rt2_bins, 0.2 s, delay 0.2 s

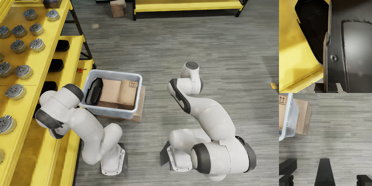R 325 -253 315, -1 -1 -100, -1 -100 2, 78. L 273 647 109, 23 38 -90, 87 -49 2, 5. Camera -196 50 1261, 49 -2 -87, -5 -100 -1

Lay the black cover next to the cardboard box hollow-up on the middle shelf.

0 128 128 128 128 128 128 1 113 134 127 129 126 139 255
